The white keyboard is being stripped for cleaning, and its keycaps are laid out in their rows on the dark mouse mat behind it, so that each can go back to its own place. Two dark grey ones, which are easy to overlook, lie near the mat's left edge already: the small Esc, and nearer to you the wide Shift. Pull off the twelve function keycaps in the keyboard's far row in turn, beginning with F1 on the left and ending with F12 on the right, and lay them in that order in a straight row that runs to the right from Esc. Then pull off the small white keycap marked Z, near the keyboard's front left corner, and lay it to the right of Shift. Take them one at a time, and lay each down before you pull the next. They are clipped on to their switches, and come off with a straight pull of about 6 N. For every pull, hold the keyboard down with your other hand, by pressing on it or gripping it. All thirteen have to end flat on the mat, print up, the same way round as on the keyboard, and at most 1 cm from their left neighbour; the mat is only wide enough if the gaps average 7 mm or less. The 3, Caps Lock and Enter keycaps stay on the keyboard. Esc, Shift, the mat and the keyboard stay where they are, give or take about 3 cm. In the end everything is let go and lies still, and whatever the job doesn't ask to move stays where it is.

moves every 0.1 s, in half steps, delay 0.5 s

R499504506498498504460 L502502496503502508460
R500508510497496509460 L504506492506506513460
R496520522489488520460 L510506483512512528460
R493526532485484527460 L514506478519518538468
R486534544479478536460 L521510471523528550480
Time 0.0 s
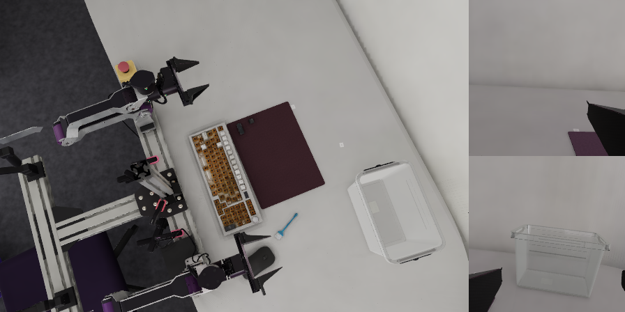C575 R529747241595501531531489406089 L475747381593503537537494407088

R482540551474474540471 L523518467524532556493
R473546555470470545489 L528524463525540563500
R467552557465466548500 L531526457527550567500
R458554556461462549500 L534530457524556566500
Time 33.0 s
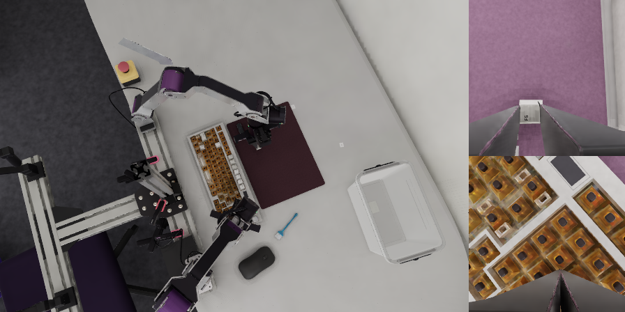C575 R502795269509596526595500468000 L523793332510594467407497464014

R499504498 L510496500
R499504498 L510496500
R499506498 L510496500
R499506498 L510496500
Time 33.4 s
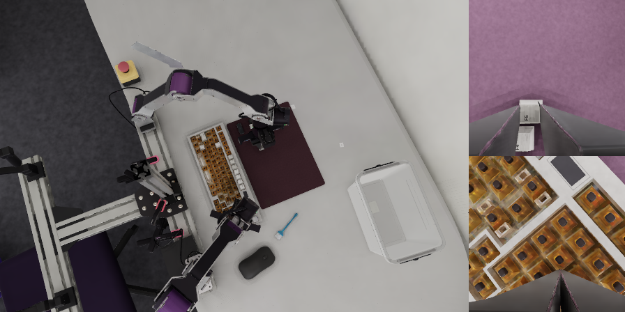C575 R502795269509596526595500468000 L525798332509594467407496463014

R499506498 L510496500
R499506498 L509498499
R499504498 L504496499
R499504498 L503498500
R499504498
R499504498
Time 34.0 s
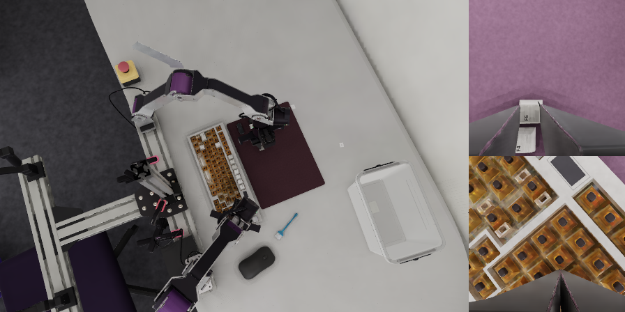C575 R502795269509596526595500468000 L526798332509594466407496464014

R499504498
hold
L500498500498500501514
R499502498 L500498500498500501511
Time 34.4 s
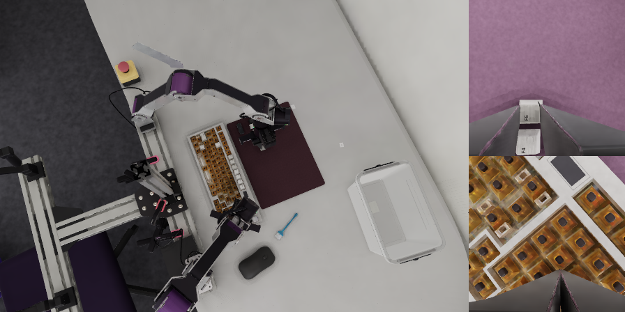C575 R502795269509596526595500468000 L527798332510594466407497464014

L500490500500500500508
L497484500
L496472498
L496462498
R499504498 L476458490500500497500
R499504498 L456456482501500494500
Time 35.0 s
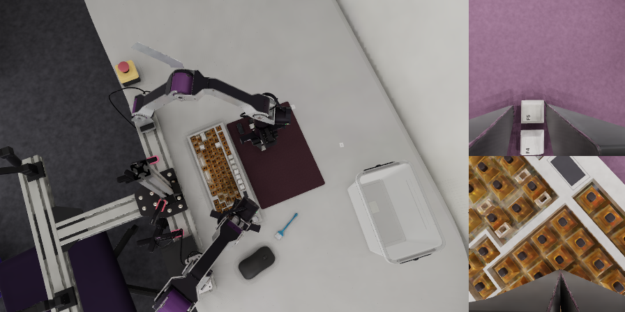C575 R502795269509596526595500468000 L527797332510593466407497464024

R499504498 L415464469503500493500
R499504498 L385476461504500492500
R499504498 L374488459504502492500
R499506498 L376496462504504492500
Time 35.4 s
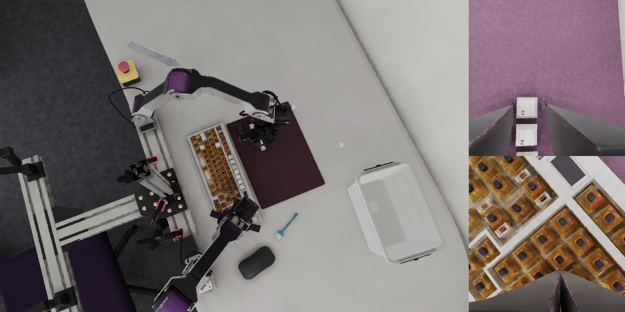C575 R502795269509596526595500468000 L526793332510593466407497464024

R499506498 L403510473504502495500
R499506498 L426520481503502498500
R499506498 L455528492
R499504498 L471534501
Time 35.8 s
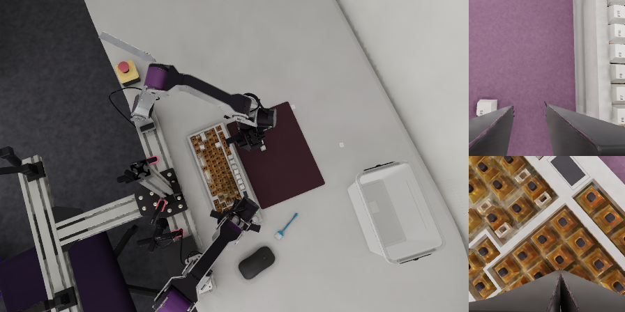C575 R502795269509596526595500468000 L513786327517593468407504462024

R499504498 L485530503
R499504498 L486528505
R499504498 L486522505
R499504498 L485516503
